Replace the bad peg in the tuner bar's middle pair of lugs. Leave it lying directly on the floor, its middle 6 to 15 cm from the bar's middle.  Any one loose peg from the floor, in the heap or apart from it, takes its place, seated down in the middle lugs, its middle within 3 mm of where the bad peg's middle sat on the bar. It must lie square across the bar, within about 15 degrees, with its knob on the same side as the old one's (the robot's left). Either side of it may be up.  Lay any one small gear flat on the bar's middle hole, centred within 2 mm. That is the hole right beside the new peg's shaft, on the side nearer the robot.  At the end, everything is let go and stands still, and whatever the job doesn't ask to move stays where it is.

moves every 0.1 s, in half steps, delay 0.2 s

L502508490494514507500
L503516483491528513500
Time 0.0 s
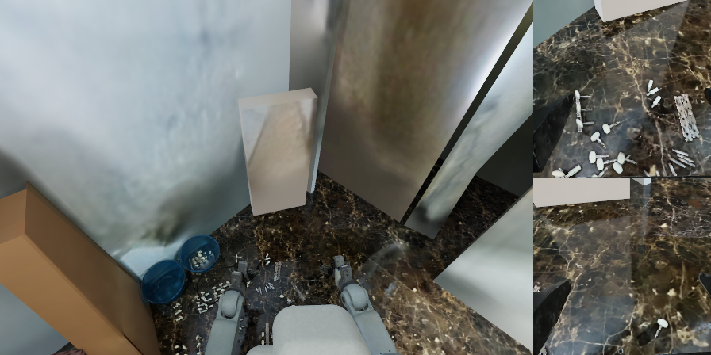C548 R570824407487556582599499516102e603782258 L468823405514555583599496486102e441784252

L502524466488532517460
L509536449488534517460e408460506
L515540438489532514460e413456499
L512540435489530514460
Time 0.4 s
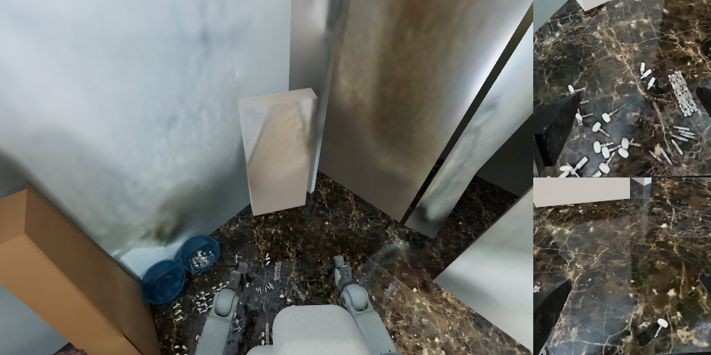C548 R570824407487556582599499516102e603782258 L470827400524561575595503468082e430780254

L515532447492522511468
L512532450492522511481
L517536441492526511494
L510532451493522510500
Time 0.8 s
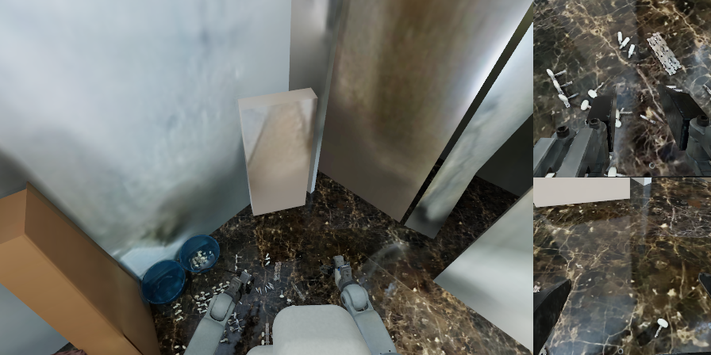C548 R570824407487556582599499516102e603782258 L473836387532570564585508448030e415772253

L513534448492522511500e457466511
L513538443490524511500e453464518
L510532451492522511500
L514534449493522510500
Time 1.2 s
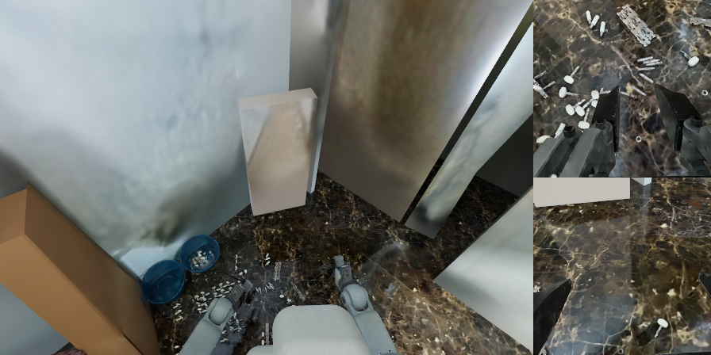C548 R570824407487556582599499516102e603782258 L475842377536575556576511436029e409767254

L512538446492524511500
L509536449491522509500
L508536452492522511500
L510540445491524513500
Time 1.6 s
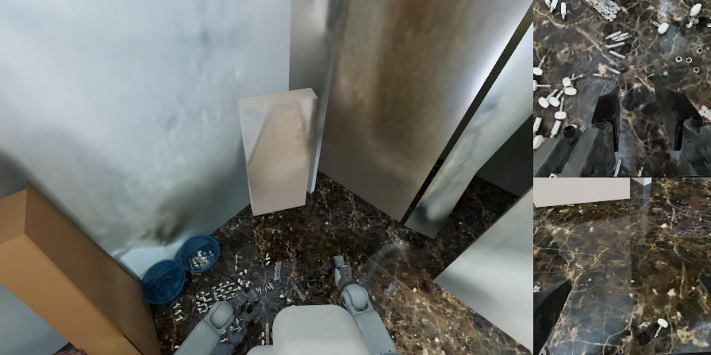C548 R570824407487556582599499516102e603782258 L478849366539581545564512424029e403763257

L509536449492522511500
L508538450492522511500e487486524
L510542445490524511500
L509538449491522509500
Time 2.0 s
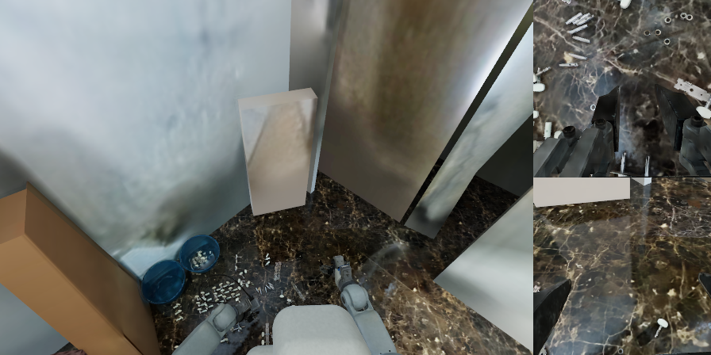C548 R570824407487556582599499516102e603782258 L480857356538586534550512414029e401760260

L510538451492522511500
L508540450493522512500
L510536451491520509500
L506522471495512504500
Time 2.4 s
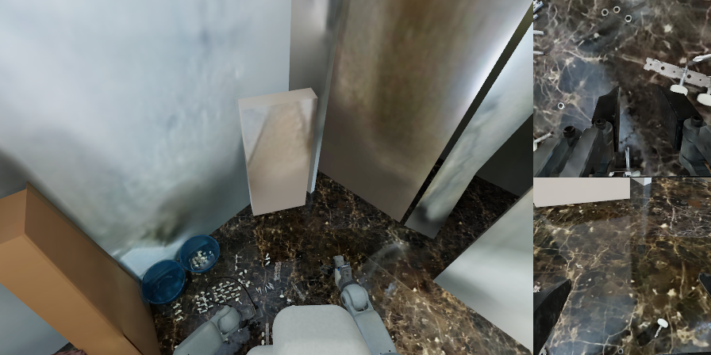C548 R570824407487556582599499516102e603782258 L482864345536590523535510407029e400759265

L502520481496512506500
L503522479494516507500
L506522480494516507500
L504518485494514507500
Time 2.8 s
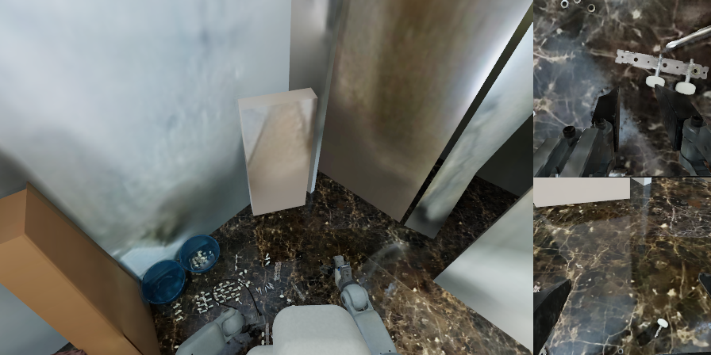C548 R570824407487556582599499516102e603782258 L483869338534593515524507403029e400760268

L503514488495508504500
L500512496497508504500
L497516495496512506500
L501514497494514507500
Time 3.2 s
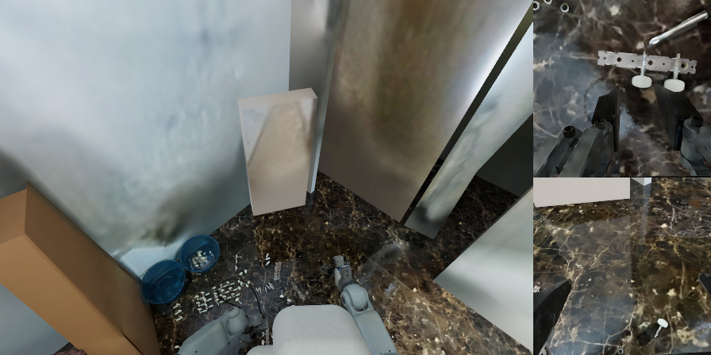C548 R570824407487556582599499516102e603782258 L484873335531595509515505401029e402761272

L503514496494514507500
L501514497496514506500
L499510498497508504500e511510506
L498504501e507508497
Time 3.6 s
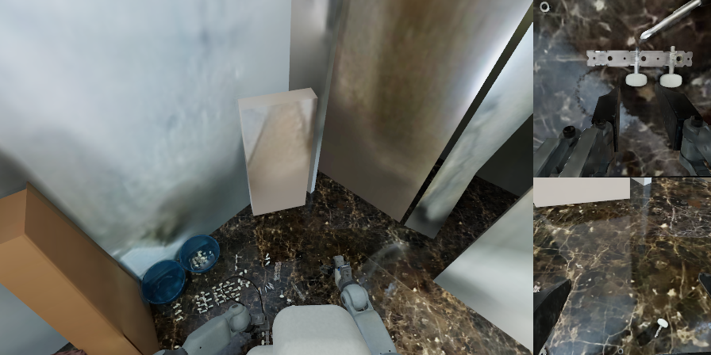C548 R570824407487556582599499516102e603782258 L484875334528596503505502400029e403762276

hold
hold
hold
L502514499
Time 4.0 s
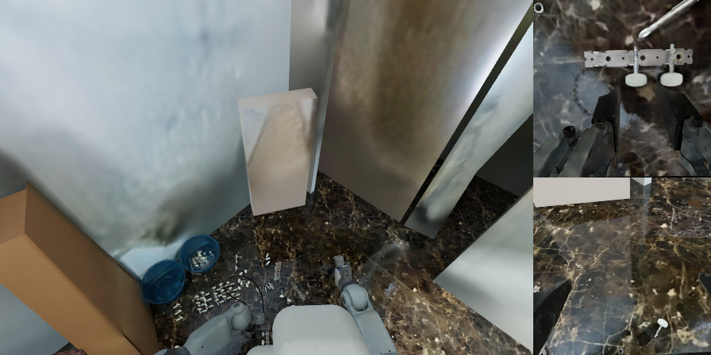C548 R570824407487556582599499516102e603782258 L484876334527596502503501400029e405764277

L504526500
L504530498
L503528496
L502522499
L502518499
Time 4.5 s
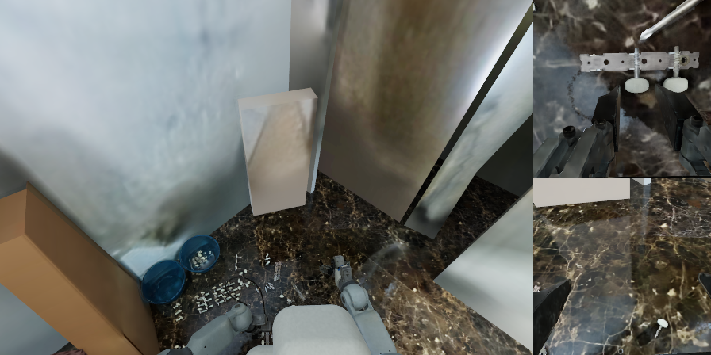C548 R570824407487556582599499516102e603782258 L485880334527596502503501400029e407765277

L500512500
L500508500
L500504500500502500494
L500502500500502500494e505506491
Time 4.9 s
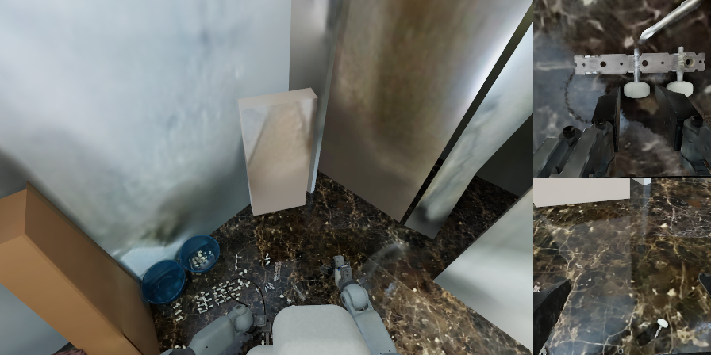C548 R570824407487556582599499516102e603782258 L486883334527596501503501400029e408767277

L498500501500500500487e505506491
L500500500500498500487
L500500500500500500488
L500500500500500500489
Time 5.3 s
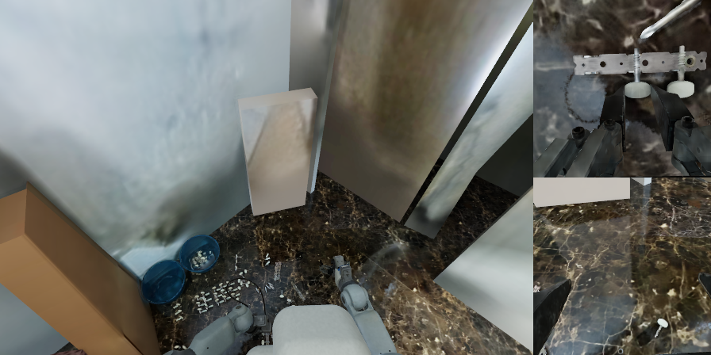C548 R570824407487556582599499516102e603782258 L486884334527596501503501400021e409767276

L500500500500500500494
L500500500500500500494
L500498500500500500494
L500494500500500500504
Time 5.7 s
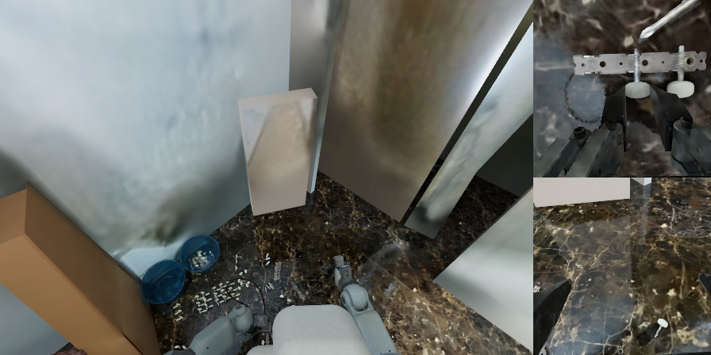C548 R570824407487556582599499516102e603782258 L486884334527596501503501400020e409767276

L500492500
L499488503
L499486503
L499484503
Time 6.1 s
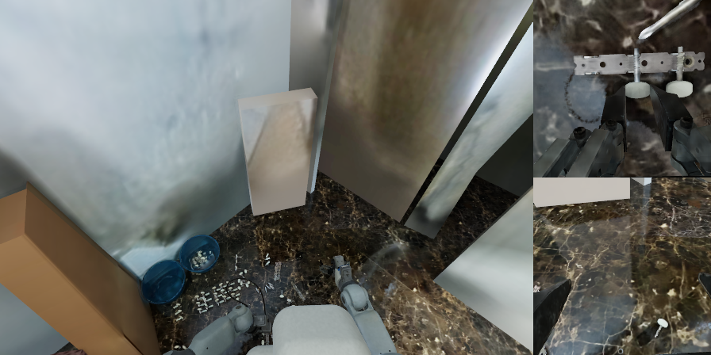C548 R570824407487556582599499516102e603782258 L486883333527596501502500400020e409767276

L501482502
L501482502
L501488502e502502490
L499494503e504504489
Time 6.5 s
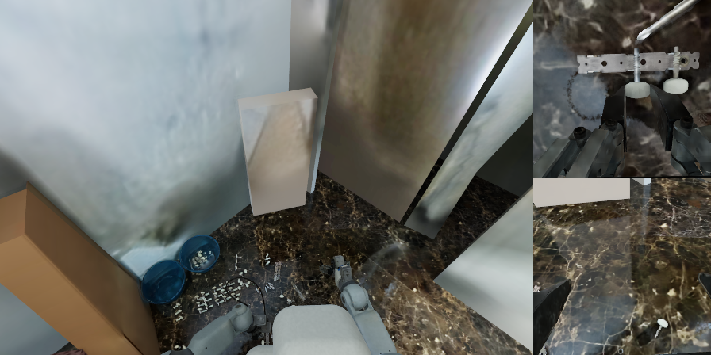C548 R570824407487556582599499516102e603782258 L486880333527596501502500400020e408766276

hold
L504498500
L504498500
hold
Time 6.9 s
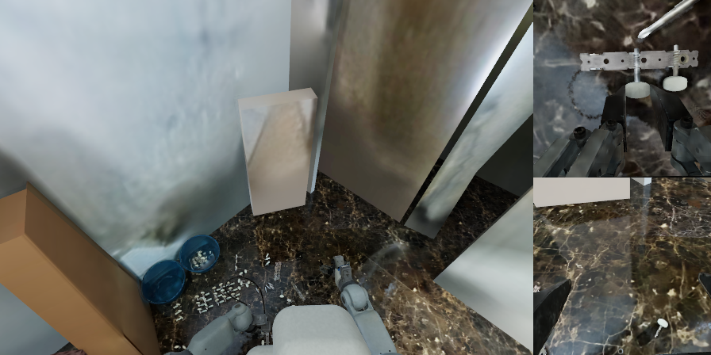C548 R570824407487556582599499516102e603782258 L485879334526596501503500400020e408766275

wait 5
L498494510
L497486517
L494486540
L490492555500502500500
L486500569
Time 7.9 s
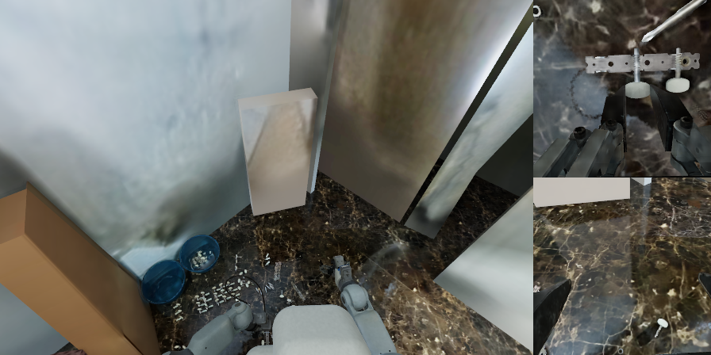C548 R570824407487556582599499516102e603782258 L486878335527596501502500400020e408767276

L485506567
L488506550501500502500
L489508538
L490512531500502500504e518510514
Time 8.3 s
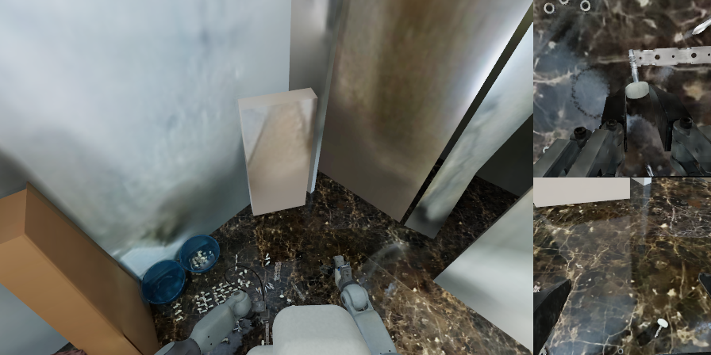C548 R570824407487556582599499516102e603782258 L484877348527596501501501400016e411768283

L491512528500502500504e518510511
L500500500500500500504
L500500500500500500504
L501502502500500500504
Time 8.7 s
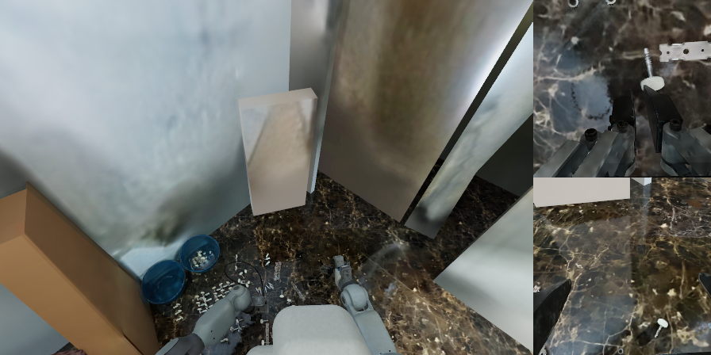C548 R570824407487556582599499516102e603782258 L483879352527596501500501400009e414769286

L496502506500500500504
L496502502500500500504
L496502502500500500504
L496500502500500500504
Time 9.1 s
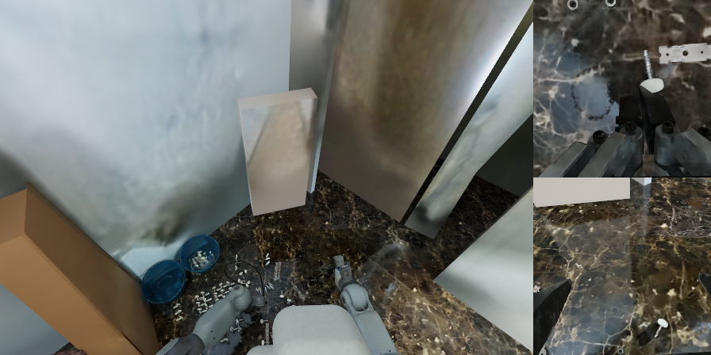C548 R570824407487556582599499516102e603782258 L484879352527596501499501400002e414769286

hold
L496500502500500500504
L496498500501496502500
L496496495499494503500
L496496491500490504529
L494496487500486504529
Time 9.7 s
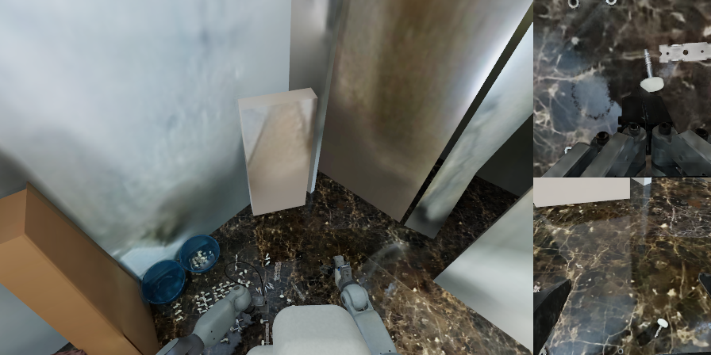C548 R570824407487556582599499516102e603782258 L484879352527596501501501400000e414769285

L495496489499490503522
L495496489500488504506
L494496492501482506500
L498496490500488504500e507512472
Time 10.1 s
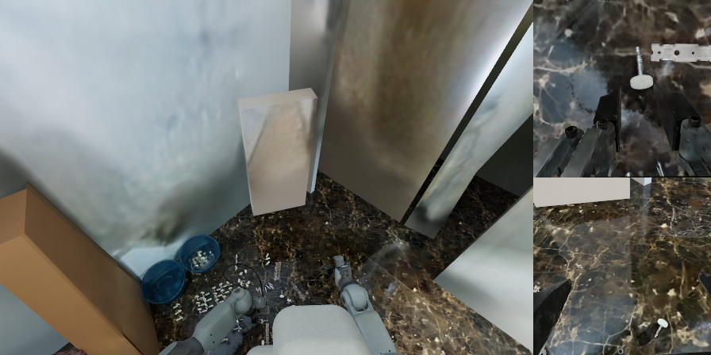C548 R570824407487556582599499516102e603782258 L482878350523597503510500401028e413770282

L499494494501492502500e510512478
L504494498
L500498500
hold
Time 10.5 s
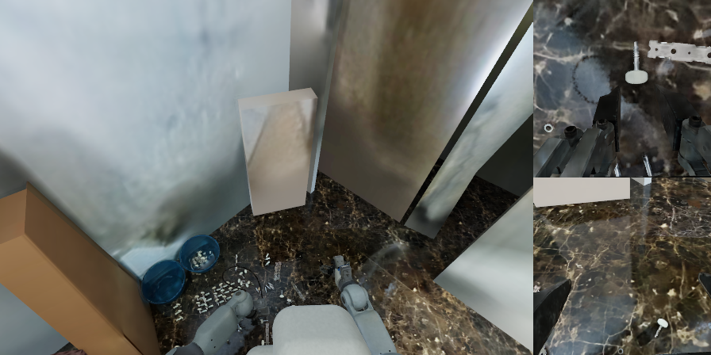C548 R570824407487556582599499516102e603782258 L482877349521598504517501401028e414771279

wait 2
L501512502
L504524500
L506528499
L504528498
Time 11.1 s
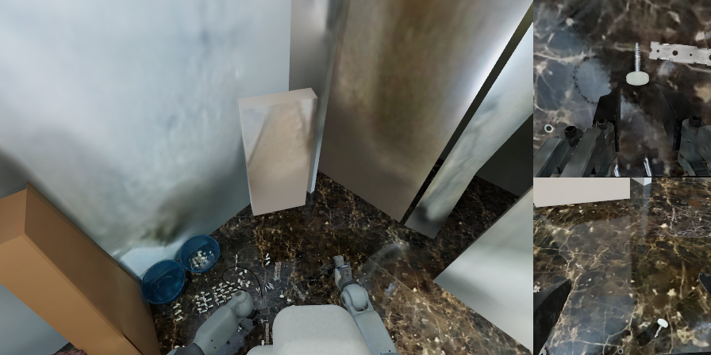C548 R570824407487556582599499516102e603782258 L483878349521598505517501402028e415771278

L502522499498502501500
L500518500e519514493
L500510500e518514487
L502508495
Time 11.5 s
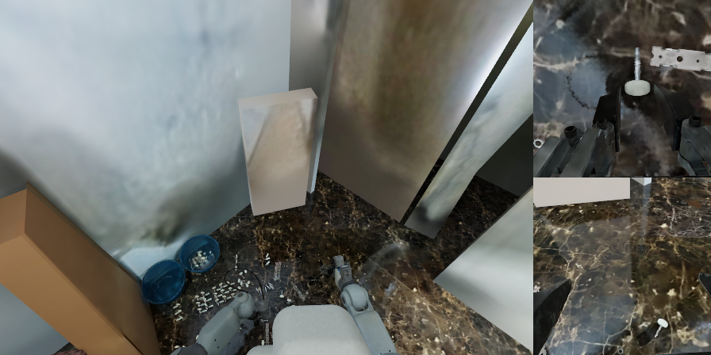C548 R570824407487556582599499516102e603782258 L483883350521598505516501401028e418773279

L498506496500500500494
L499502498500500500494
L500502500500500500487
L500502500500500500487
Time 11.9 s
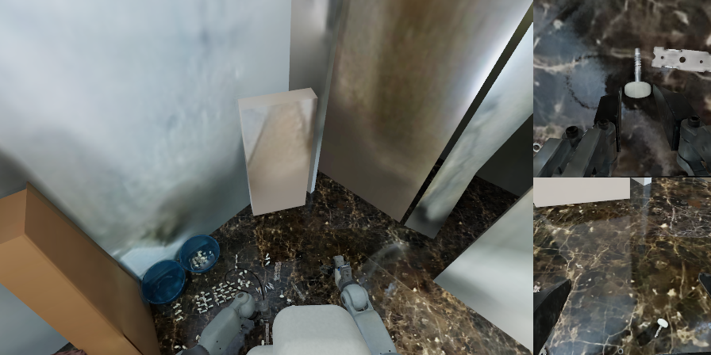C548 R570824407487556582599499516102e603782258 L484884349521598504516501401025e420775277

L500502500500500500488
L497502499500500500489
L497500499500500500494
L499500498500500500494
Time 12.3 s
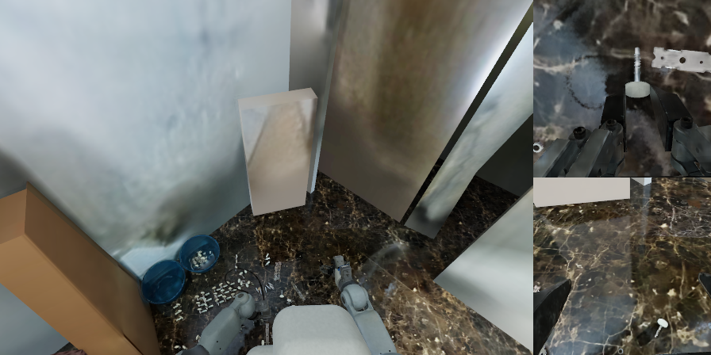C548 R570824407487556582599499516102e603782258 L484884349521598505516501401020e420775277

L499498498500500500494
L499494498500500500504
L498486501
L500482500
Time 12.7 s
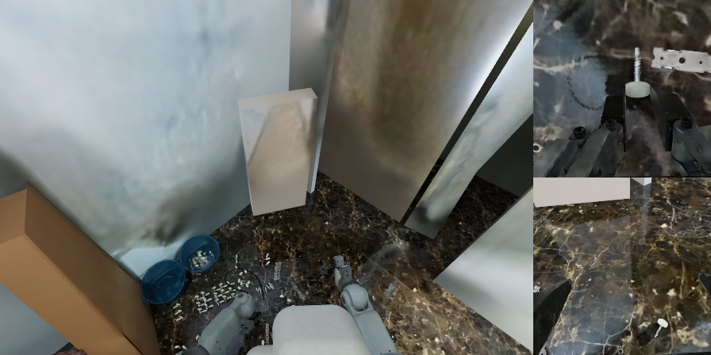C548 R570824407487556582599499516102e603782258 L484883349521598505517501401020e419775277

L500480500e504504489
L500478500e507506486
L504486498
L504494500
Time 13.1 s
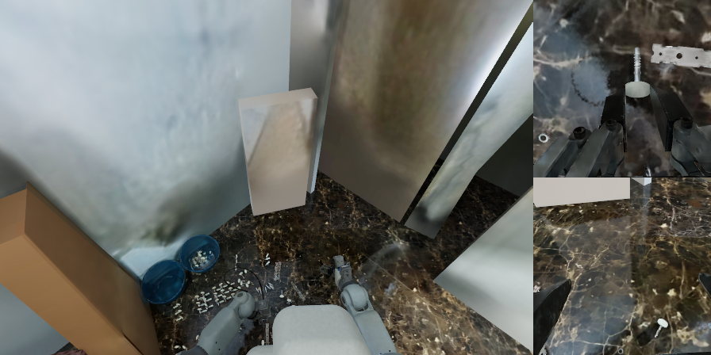C548 R570824407487556582599499516102e603782258 L483880349521598505517501401020e419775276

hold
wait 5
L498498505
L498496510500502500500
L494498525500506500500
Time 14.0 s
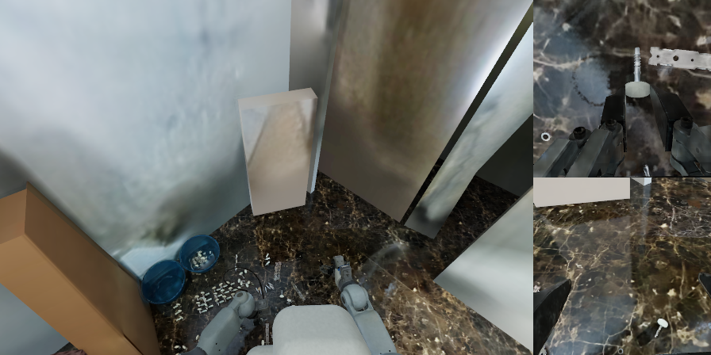C548 R570824407487556582599499516102e603782258 L484879349521598505517501401020e419775275

L489504534500506500500
L490504527e517508512
L491508518498504501500e519510507
L496510515
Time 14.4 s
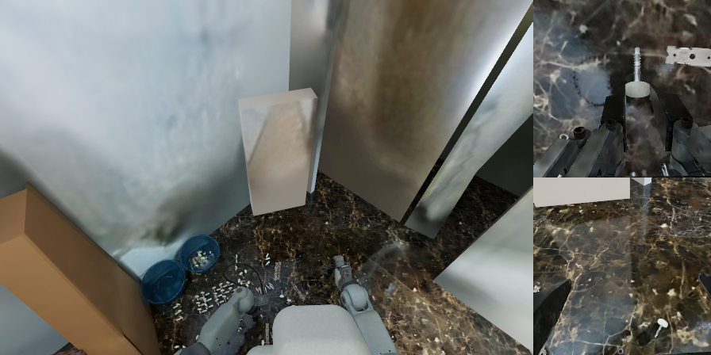C548 R570824407487556582599499516102e603782258 L483879354521598504514501401020e420775279

L490510520500504500500
L493510514
L494514507
L497516504
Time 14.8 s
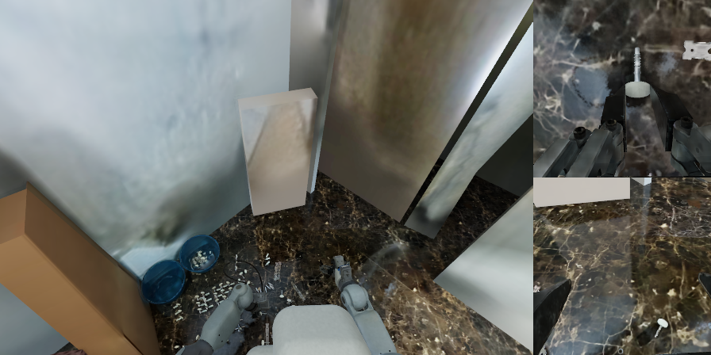C548 R570824407487556582599499516102e603782258 L482880357522598503510501401020e423776281

L495512504
L497510504
L498510501e514508496
L498508501e515510493
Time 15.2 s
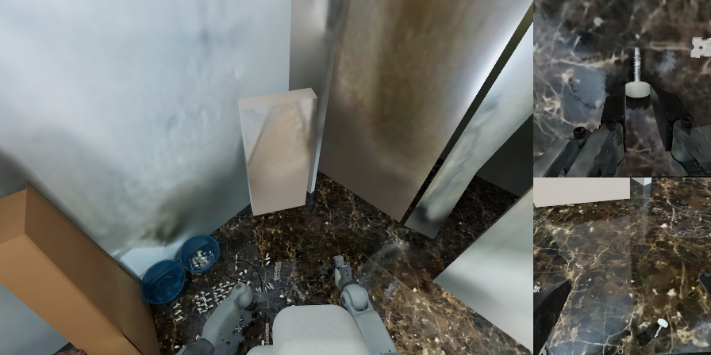C548 R570824407487556582599499516102e603782258 L481882358522598503510501401020e424777281

L501506497
L497504499498500501514
L497504499498500501509
L498502501500500500506
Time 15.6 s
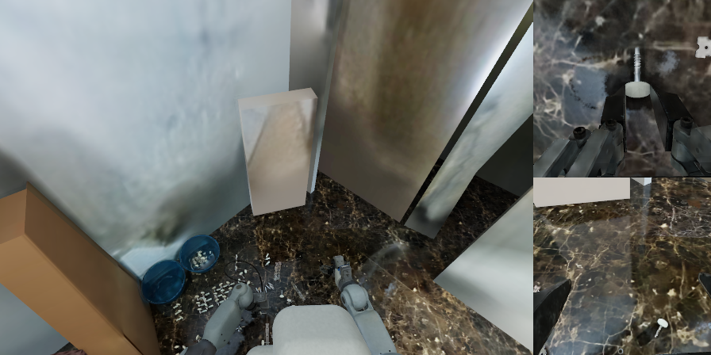C548 R570824407487556582599499516102e603782258 L482883358521598503510501401021e426778281

hold
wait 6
L497496499
L497492499
L500484500
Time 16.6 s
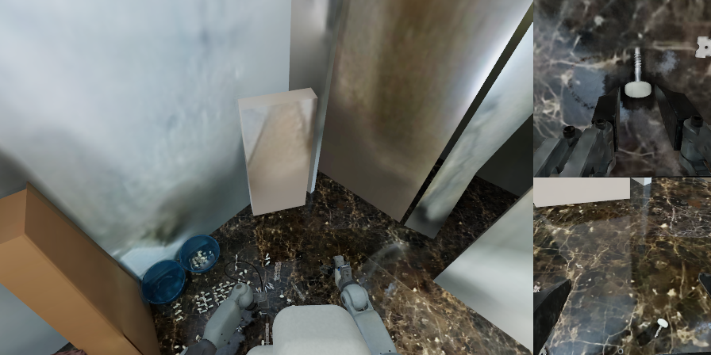C548 R570824407487556582599499516102e603782258 L481884358521598503510501401029e426778281

L501478502
L496472511501502502500
L491470518
L478470539501504506500
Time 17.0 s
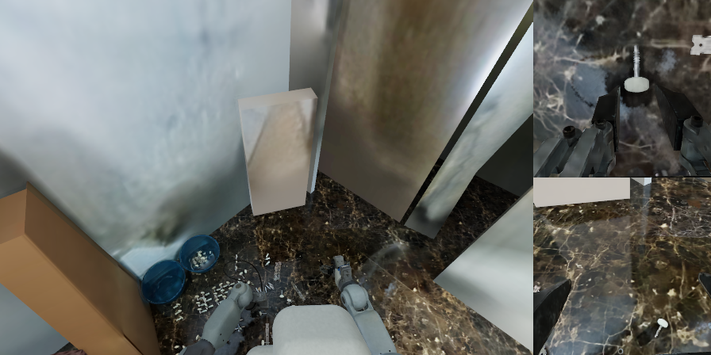C548 R570824407487556582599499516102e603782258 L481881358521598502510500400029e425777281

L465476554500504509500
L458482566501506511500e508490551
L456488562499506512500
L471492547499504507500
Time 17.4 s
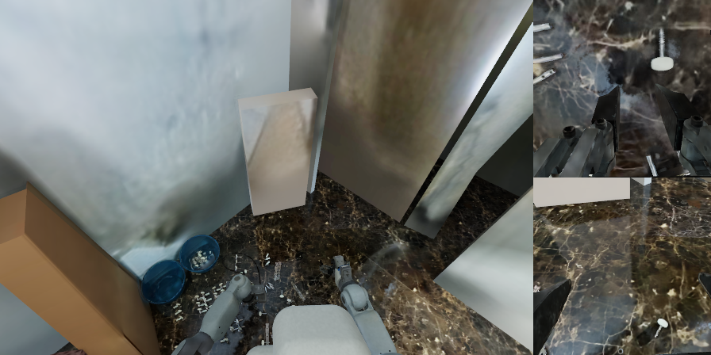C548 R570824407487556582599499516102e603782258 L476876366517599502507501400029e424775287

L467494548500504509500
L463496553499506512500
L472494548500504509500
L467496548500504509500
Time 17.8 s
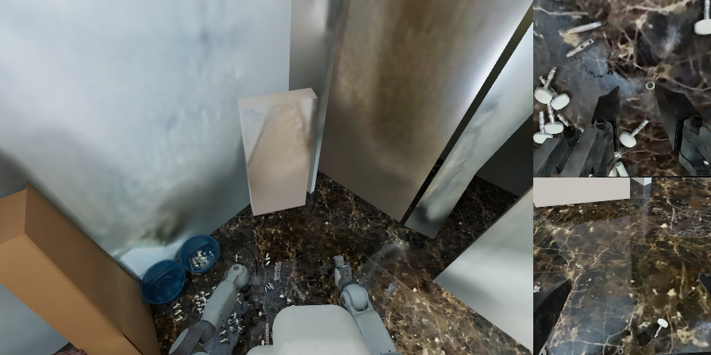C548 R570824407487556582599499516102e603782258 L468874376510599501503501400029e426773296

L462500551498506510500e510474555
L467498547500504509500e506474550
L465500547500504509500
L469504543500504509500
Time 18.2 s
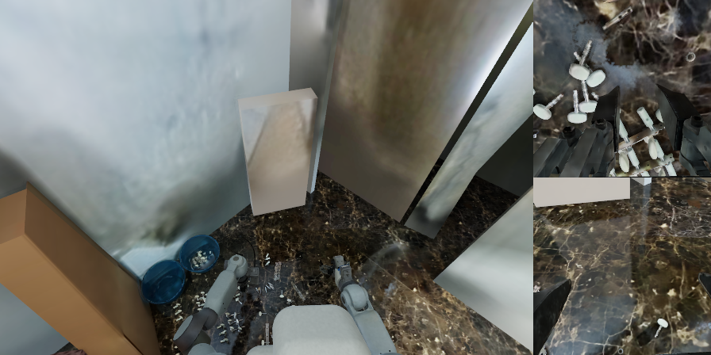C548 R570824407487556582599499516102e603782258 L461873387503600501499501400029e429769306

L470500545502504508500
L478500528500502504500
L482504522498502505500
L484506523499502507500
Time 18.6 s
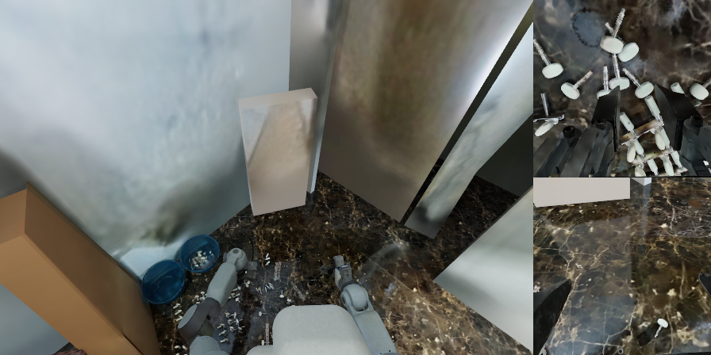C548 R570824407487556582599499516102e603782258 L456874394499600501496501400029e432766314

L488504521
L488504517500502504500
L488504512
L493506510
